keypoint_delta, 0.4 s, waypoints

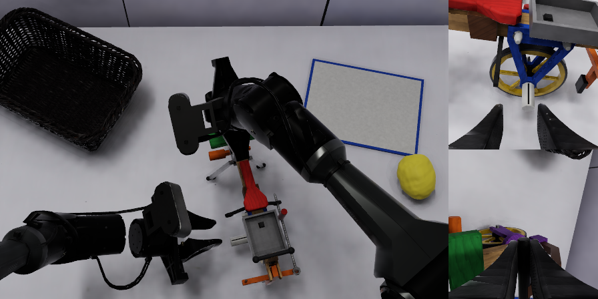R -15 736 390, -32 84 44, -21 -52 83, 9. L -24 844 227, 84 51 19, 27 -10 -96, 27. Camera 931, 0 92 40, 100 0 0

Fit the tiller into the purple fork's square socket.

R500500500498496507502505493 L516508496493514486493515496
